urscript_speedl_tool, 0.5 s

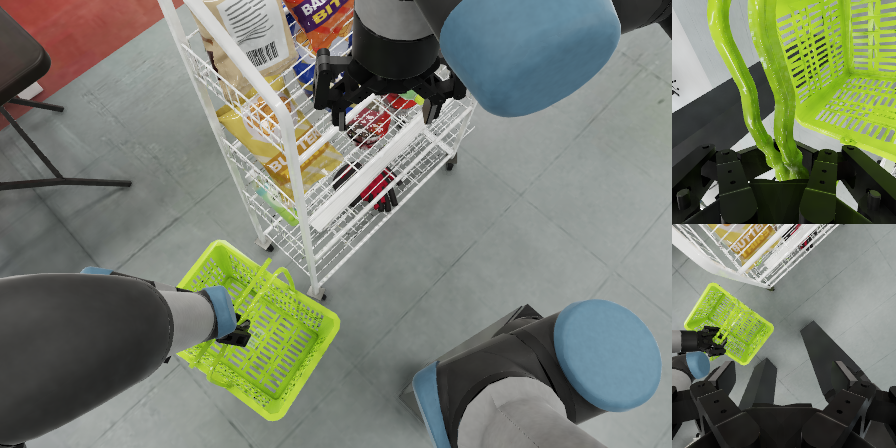R 49 458 300, 0 100 -1, 100 0 9, 85. L -173 952 166, 77 63 -9, -44 63 63, 0. Camera 1652, 0 93 36, 100 1 0

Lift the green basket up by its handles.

speedl(in_tool([0.000, 0.000, 0.000, 0.00, 0.00, 0.00]), a=5) # right
rq_move(0) # right
speedl(in_tool([-0.089, -0.120, -0.181, -0.22, 0.53, 1.06]), a=5) # left
rq_move(255) # left
